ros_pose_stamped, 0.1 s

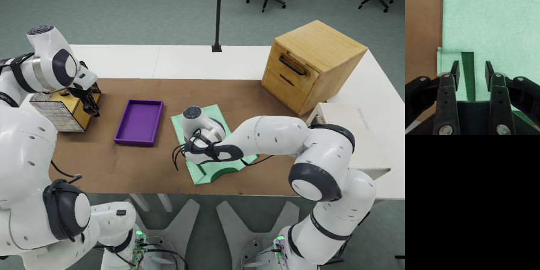R 362 74 49, 3 0 -100, 51 -86 2, 36. L 397 468 341, 0 -3 -100, -92 -39 1, 34. Camera -165 16 1008, 56 2 -83, 3 -100 -1
right_pose: {position: {x: 0.3619, y: 0.0740, z: 0.0487}, orientation: {x: 0.964, y: 0.265, z: 0.016, w: 0.006}}
right_gripper: {position: 0.0355}
left_pose: {position: {x: 0.3972, y: 0.4680, z: 0.3408}, orientation: {x: 0.835, y: -0.551, z: 0.009, w: 0.013}}
left_gripper: {position: 0.0336}

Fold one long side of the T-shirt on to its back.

right_pose: {position: {x: 0.3565, y: 0.0808, z: 0.0408}, orientation: {x: 0.965, y: 0.261, z: 0.000, w: 0.001}}
left_pose: {position: {x: 0.3947, y: 0.4729, z: 0.3396}, orientation: {x: 0.832, y: -0.554, z: 0.002, w: 0.002}}
left_gripper: {position: 0.0338}
